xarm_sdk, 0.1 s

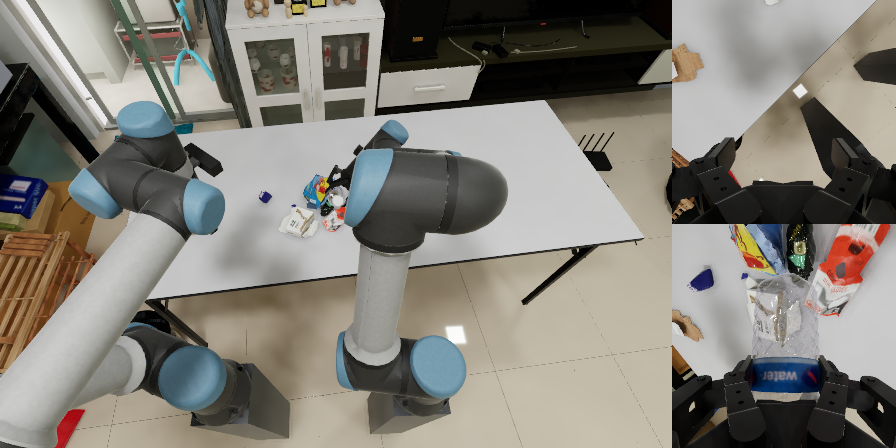R 542 -63 930, -12 57 -81, -41 -77 -49, 52. L 321 260 1148, -1 2 -100, -65 -76 -1, 85. Camera -147 -41 1812, 55 -2 -83, -4 -100 -1
right.set_servo_cartesian([541.9, -62.8, 929.6, -149.0, 19.2, -16.7])
right.set_gripper_position(518)
left.set_servo_cartesian([320.7, 260.4, 1147.7, -179.6, 0.8, -40.3])
left.set_gripper_position(850)

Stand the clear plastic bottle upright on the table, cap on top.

right.set_servo_cartesian([572.3, -180.0, 928.2, -152.3, 37.4, -32.5])
right.set_gripper_position(120)
left.set_servo_cartesian([320.7, 260.4, 1147.6, -179.6, 0.8, -40.3])
